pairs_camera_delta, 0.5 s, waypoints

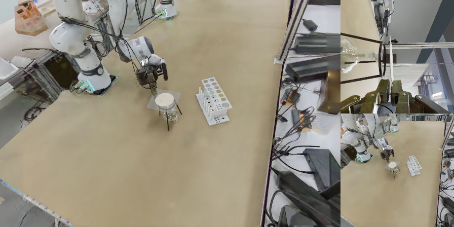R -70 -90 845, 21 73 -66, -12 -65 -75, 2. Camera 713, -12 -65 -75

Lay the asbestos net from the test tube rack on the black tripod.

position x=+3 y=+10 z=+9 rotation rx=-0.1 ry=-0.1 rz=-0.3 grip=-2
